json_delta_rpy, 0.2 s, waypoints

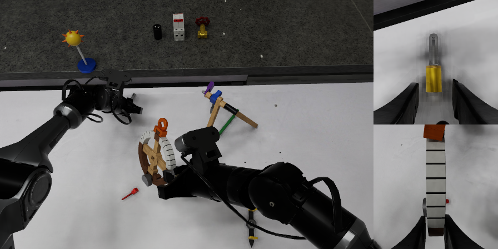R 250 1 214, 36 64 -67, 42 -76 -50, 14. L 537 150 32, 47 -16 -87, -33 -94 0, 32. Camera 91 -23 710, 48 -2 -88, -5 -100 0

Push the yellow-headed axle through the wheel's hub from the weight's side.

{"right": {"position": {"x": -0.1, "y": 0.0, "z": -0.2}, "rotation": {"roll": 0.0, "pitch": 0.0, "yaw": 0.1}, "grip": 0.00}, "left": {"position": {"x": 5.8, "y": -1.3, "z": -10.9}, "rotation": {"roll": -0.2, "pitch": 0.1, "yaw": 0.4}}}
